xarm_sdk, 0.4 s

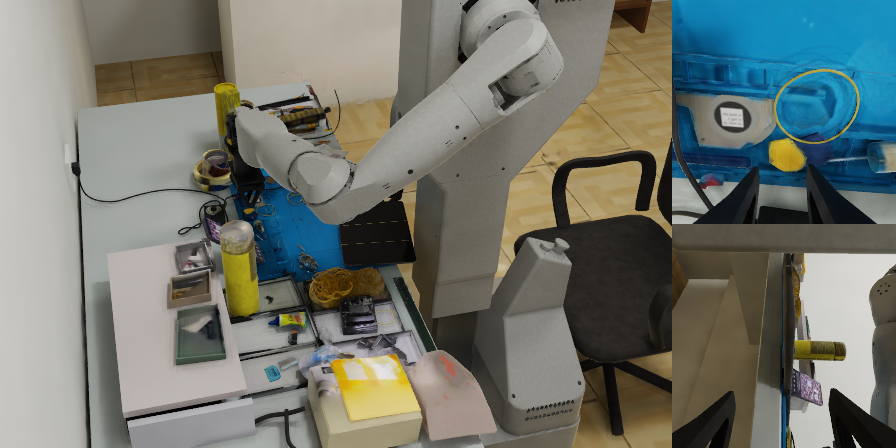R 122 -185 -2, 43 90 0, 0 0 100, 59. L 471 -191 33, -1 0 -100, -10 100 0, 29. Camera 680 1550 1299, -19 -77 -61, -97 24 0
right.set_servo_cartesian([121.6, -184.9, -2.5, 90.2, 0.2, 154.4])
right.set_gripper_position(560)
left.set_servo_cartesian([471.5, -191.3, 32.9, 180.0, -0.4, -174.4])
left.set_gripper_position(272)

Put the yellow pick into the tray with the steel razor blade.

right.set_servo_cartesian([121.8, -185.0, -2.4, 90.2, 0.2, 154.5])
left.set_servo_cartesian([475.0, -192.8, 22.6, 180.0, -0.1, -174.5])
left.set_gripper_position(37)
